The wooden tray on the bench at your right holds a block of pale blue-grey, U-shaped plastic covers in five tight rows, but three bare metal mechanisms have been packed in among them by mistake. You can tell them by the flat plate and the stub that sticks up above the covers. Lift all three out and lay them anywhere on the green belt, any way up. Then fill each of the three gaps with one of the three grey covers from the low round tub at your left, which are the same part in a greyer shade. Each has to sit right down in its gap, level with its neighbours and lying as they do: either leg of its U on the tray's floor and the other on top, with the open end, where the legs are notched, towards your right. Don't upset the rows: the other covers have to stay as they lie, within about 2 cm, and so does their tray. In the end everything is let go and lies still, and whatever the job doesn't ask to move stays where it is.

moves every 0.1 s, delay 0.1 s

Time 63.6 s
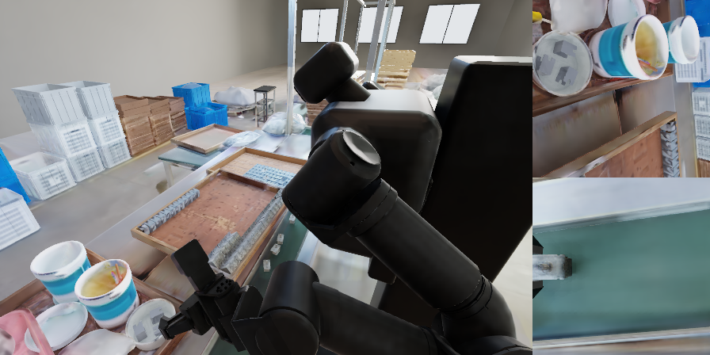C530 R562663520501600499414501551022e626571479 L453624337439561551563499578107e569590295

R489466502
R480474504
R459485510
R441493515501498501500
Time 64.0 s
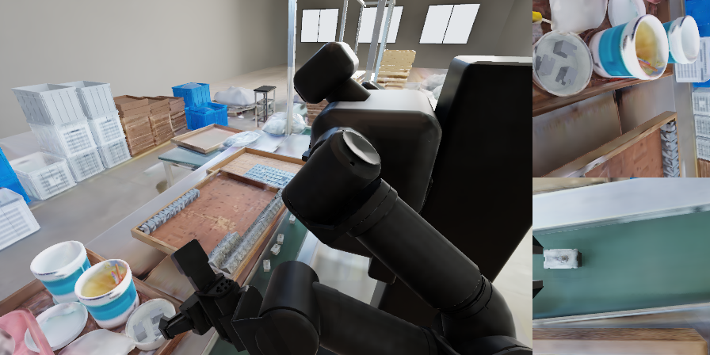C530 R551652523500600499414501551022e620568485 L453624337439561551563499578107e569590295

R433497518501497501500
R431498519
R437498516501498500500
R460497514
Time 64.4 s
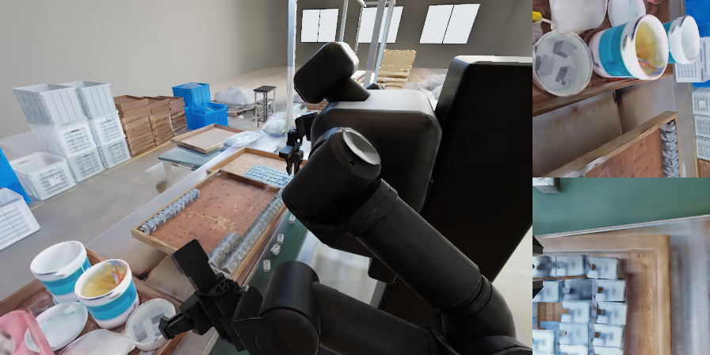C530 R528652529500600498413501549022e604567498 L453624337439561551563499578107e569590295

R460497515
R467498510
R452496510500498502500
R443497515
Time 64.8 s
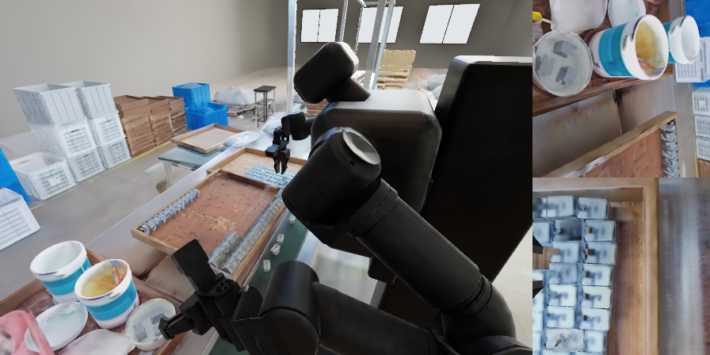C530 R515652535502600500412502548022e589573502 L453624337439561551563499578107e569590295

R448497510
R464495507
R484497504
R494498500
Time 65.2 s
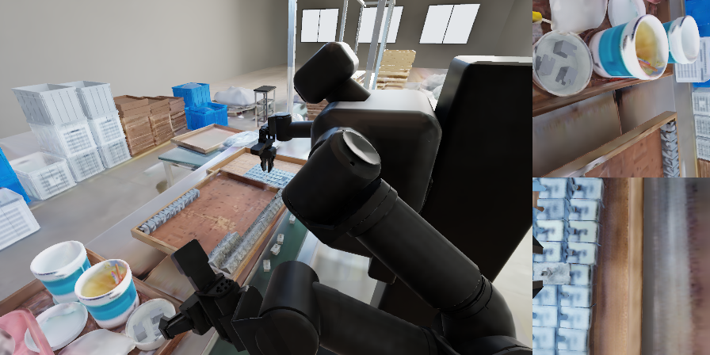C530 R499652538500600499412500548022e576581501 L453624337439561551563499578107e569590295

hold
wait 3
R500503500
R500507500
R500518501
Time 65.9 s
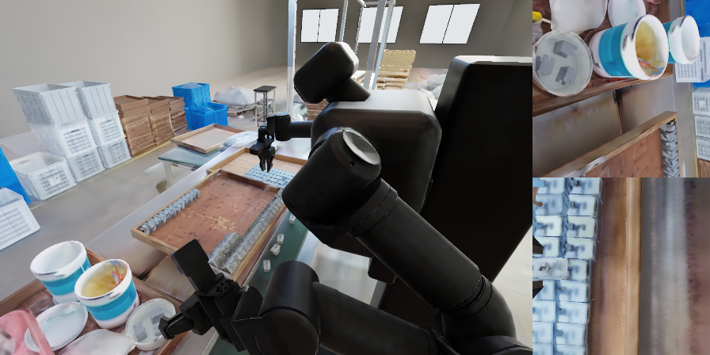C530 R500653538500600499412500548022e575582500 L453624337439561551563499578107e569590295

R499526501
R500521500
R500512500
R499505501500500501478
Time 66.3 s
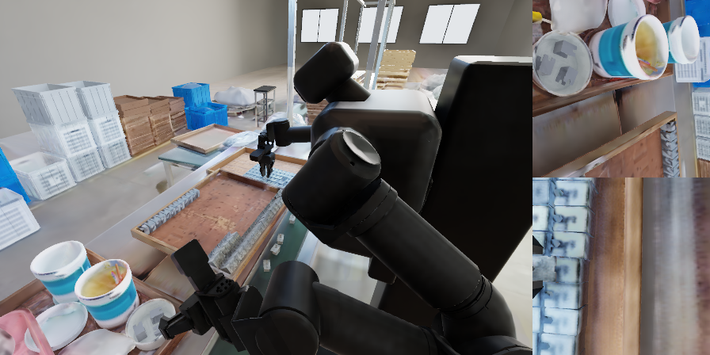C530 R500661538500600499412500548022e573584499 L453624337439561551563499578107e569590295

R499503500500500500478
R500501500500500500489
R500501500500500500495
R499499503500500500495
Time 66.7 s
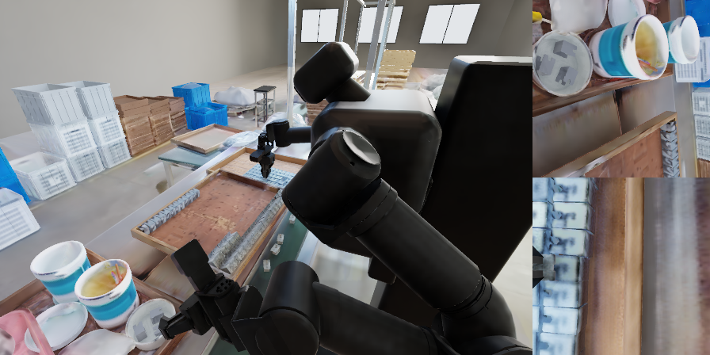C530 R499661538500600500412500548006e572584499 L453624337439561551563499578107e569590295

R498497506500500500495
R497497508
R497498508
R498496504
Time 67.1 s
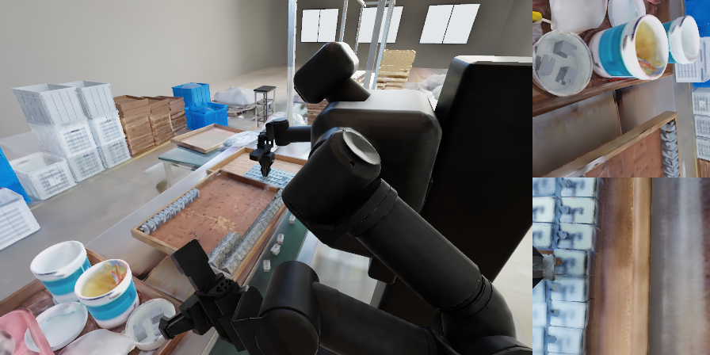C530 R499660541500600499412500547006e571584499 L453624337439561551563499578107e569590295

R499493501
R499481499
R500471497
R499469498
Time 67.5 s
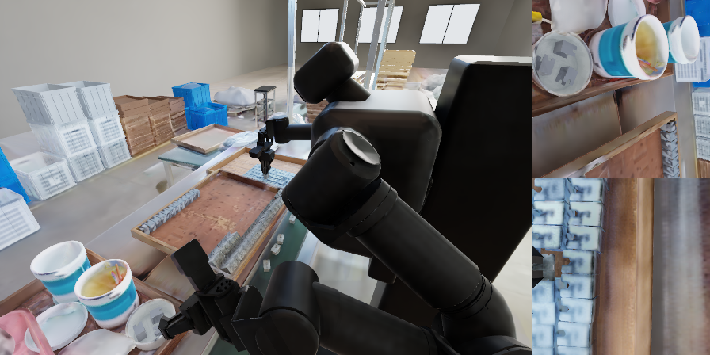C530 R499654541500600499412501548006e572582500 L453624337439561551563499578107e569590295

R499470497
R499481498
R498492499
R500499498
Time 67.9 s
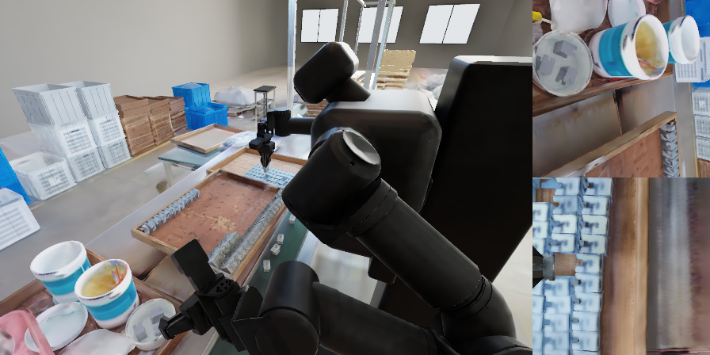C530 R499646540500600500412500548006e575580502 L453624337439561551563499578107e569590295

hold
hold
R499498500
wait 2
R504499497
R508500495
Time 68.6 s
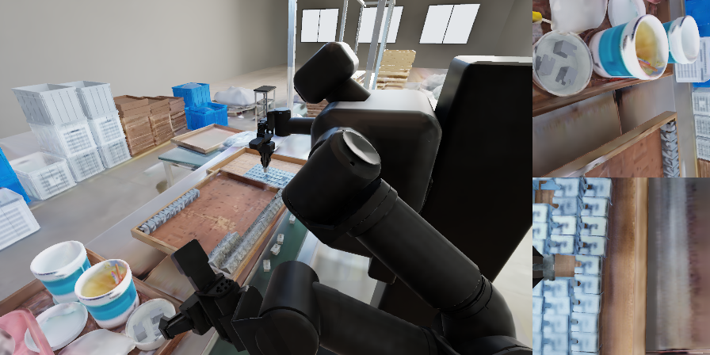C530 R499645540500600499412500548006e578578502 L453624337439561551563499578107e569590295

R528502485
R545501476
R559503470
R555504474
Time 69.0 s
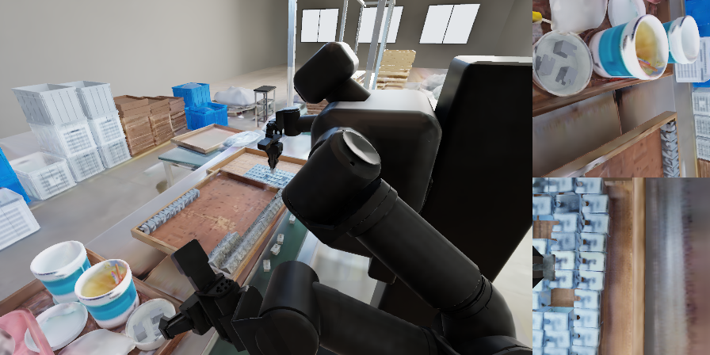C530 R516645530497600499413498549006e594570501 L453624337439561551563499578107e569590295

R542504478500498497495
R546504474
R534504481
R544504478
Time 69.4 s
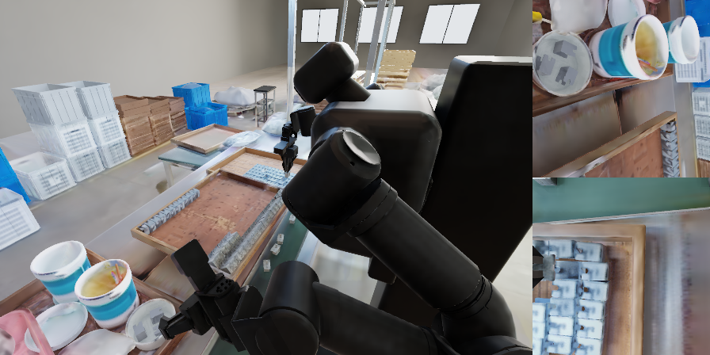C530 R530646522500600499412500547006e609564496 L453624337439561551563499578107e569590295

R553501472
R563504465
R551510473
R539518480
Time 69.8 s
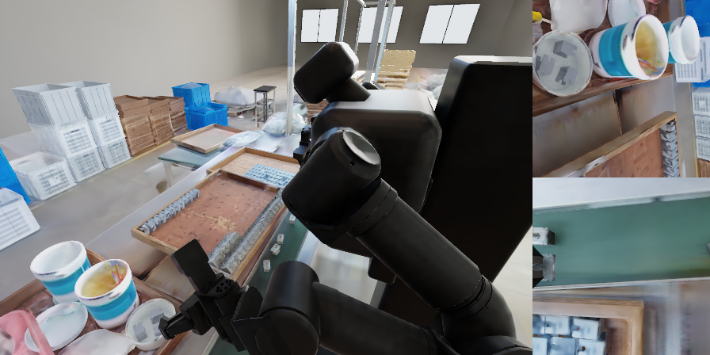C530 R551647511499600500412500547006e625568481 L453624337439561551563499578107e569590295

R521530489
R509539495
R504540499
R503537500
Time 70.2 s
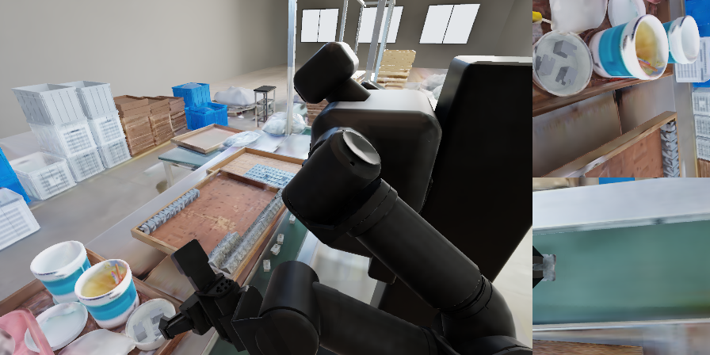C530 R555661508499600499412499547006e628569477 L453624337439561551563499578107e569590295

R502525501
R502514501
R501506502501501500517
R502503502501501500517
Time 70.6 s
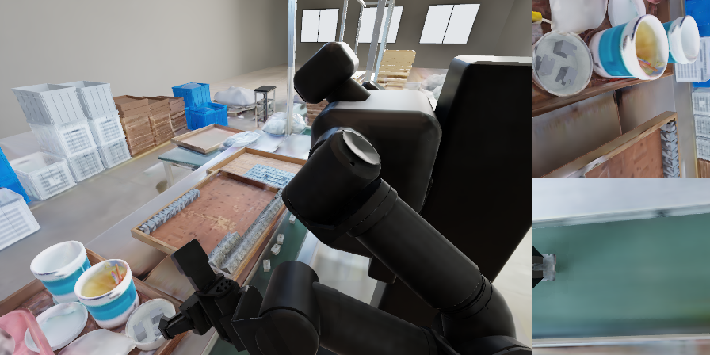C530 R556668508499600500412500547013e626571479 L453624337439561551563499578107e569590295

R502502501500500500514
R501502501
R502502501
hold
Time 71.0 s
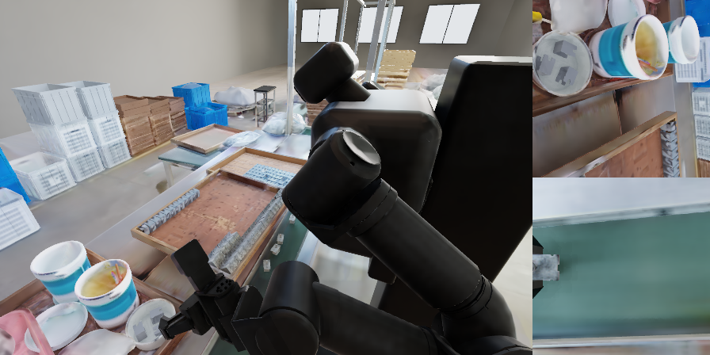C530 R556668508499600500412500547022e626571478 L453624337439561551563499578107e569590295

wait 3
R500495500
R500489500
R498473499
R499462499
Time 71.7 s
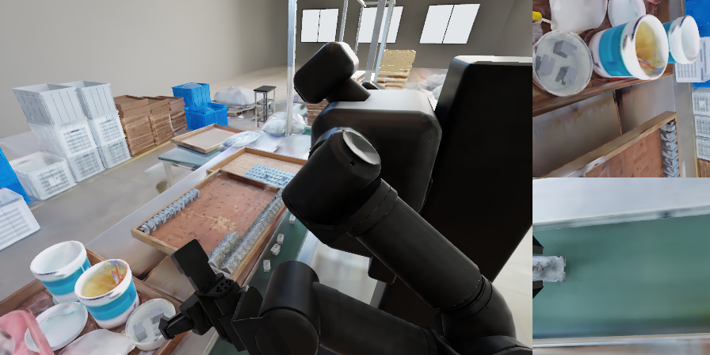C530 R556663508500600499412501548022e626570478 L453624337439561551563499578107e569590295

R491465506
R484473511501500500500
R465484526503500499500
R451493537503499500500
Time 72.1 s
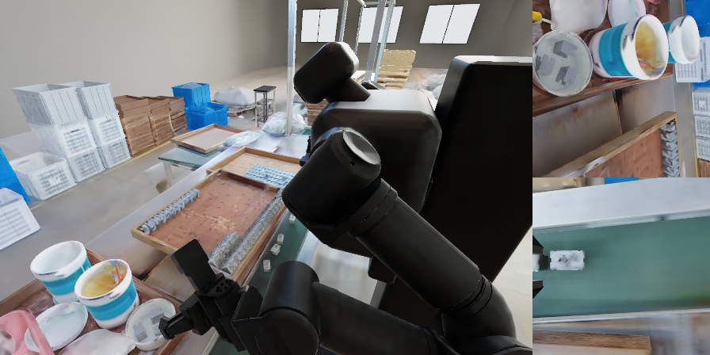C530 R547652515501600500412501548022e620567486 L453624337439561551563499578107e569590295

R446497544504499499500
R445498546504500499500
R449498539503500499500
R468495531504500499500
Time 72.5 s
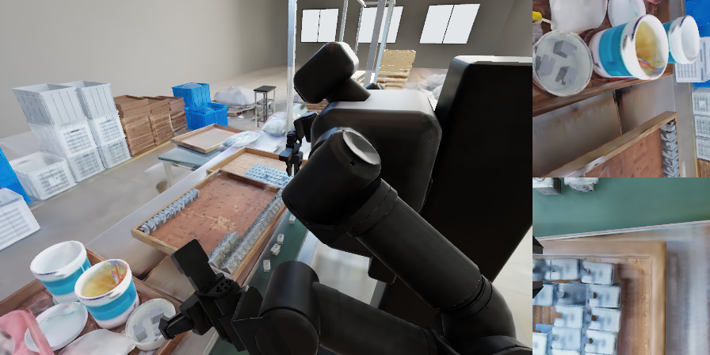C530 R529653529502600503412501548022e604566499 L453624337439561551563499578107e569590295

R467495534504500499500
R471497524
R457496528501501501500
R448496540503501500500
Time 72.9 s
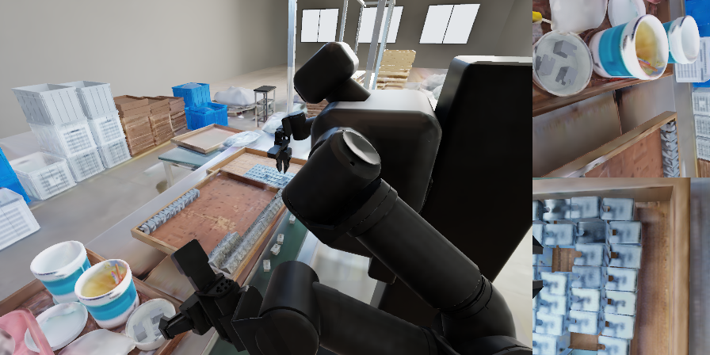C530 R516653543506600508412502547022e584573502 L453624337439561551563499578107e569590295

R442496541503501501500
R446494538
R464494526
R479494515501501501500
